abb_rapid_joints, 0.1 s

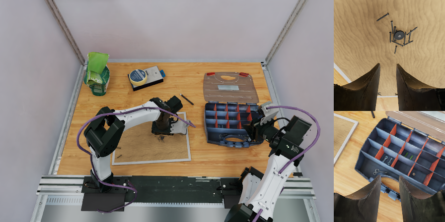R joints -36 38 42 -50 -54 -39, 209 -302 213, 80 41 -44, 45 -89 -2, 29. L joints -47 109 75 -54 0 49, 247 83 54, 3 -4 -100, -99 10 -3, 22. Camera -155 14 969, 49 2 -87, 1 -100 -2
T_ROB_R: MoveAbsJ [-36.2,38.2,42.1,-50.5,-53.8,-39.2], vmax, fine, tool0;
T_ROB_R: g_MoveTo 29.4;
T_ROB_L: MoveAbsJ [-46.8,109.0,75.4,-53.5,0.2,49.4], vmax, fine, tool0;
T_ROB_L: g_MoveTo 22.3;

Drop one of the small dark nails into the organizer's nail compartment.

T_ROB_R: MoveAbsJ [-35.7,37.1,42.5,-50.1,-57.3,-40.4], vmax, fine, tool0;
T_ROB_R: g_MoveTo 29.8;
T_ROB_L: MoveAbsJ [-47.0,109.7,74.0,-53.9,0.5,50.1], vmax, fine, tool0;
T_ROB_L: g_MoveTo 22.0;
